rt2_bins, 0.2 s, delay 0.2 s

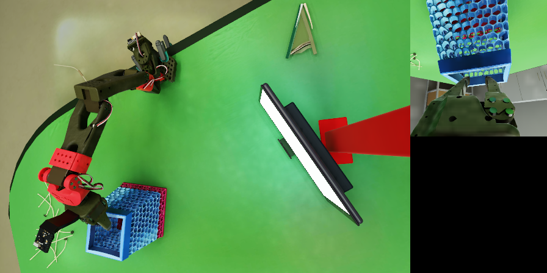R 295 -177 161, 58 -37 -72, 60 80 7, 23. Camera 275 195 557, -15 -25 -96, 35 89 -29

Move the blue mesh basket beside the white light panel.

0 128 132 128 127 131 134 171
